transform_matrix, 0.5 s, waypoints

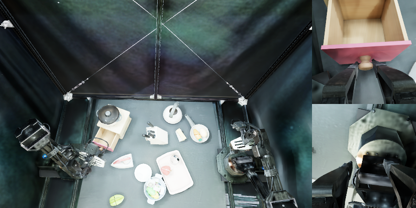R 42 -431 171, -13 11 -99, 21 -97 -14, 50. L 62 309 57, 73 -27 -63, -34 -94 1, 22. Camera -211 10 1227, 44 -1 -90, 2 -100 2
right matrix: 0.969 0.212 -0.125 0.042 0.226 -0.968 0.113 -0.431 -0.097 -0.138 -0.986 0.171; gripper: 0.050
left matrix: 0.592 -0.339 0.732 0.062 -0.203 -0.941 -0.271 0.309 0.780 0.012 -0.625 0.057; gripper: 0.022

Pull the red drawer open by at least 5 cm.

right matrix: 0.970 0.214 -0.117 0.042 0.227 -0.967 0.115 -0.431 -0.088 -0.138 -0.987 0.171; gripper: 0.049
left matrix: 0.585 -0.340 0.737 0.062 -0.199 -0.940 -0.276 0.310 0.787 0.015 -0.617 0.056; gripper: 0.040
